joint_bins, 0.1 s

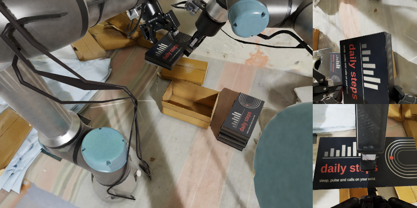R joints 131 -61 66 -108 -69 122, 416 361 285, -6 42 -91, 98 20 3, 1. L joints 109 -98 107 -96 -122 9, 393 434 292, 14 -52 -84, -17 83 -54, 88. Camera -117 -1 702, 49 47 -73, 69 -72 0

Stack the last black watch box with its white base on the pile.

124 124 134 127 129 124 0 121 126 131 122 128 120 254
